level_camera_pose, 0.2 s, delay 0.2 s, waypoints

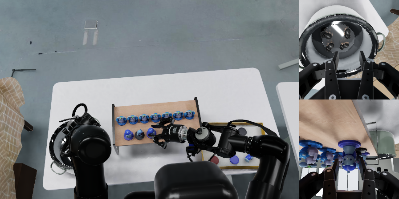R -12 1088 374, -77 58 28, -32 2 -95, 42. L -333 1078 297, -29 96 -1, -63 -19 -75, 44. Camera 1278, -2 90 44, 100 2 0
R497772343423558528468502405042 L417769324471596499437481425044

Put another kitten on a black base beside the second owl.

R506762342423558527468502405043 L417770325471596499436481425045
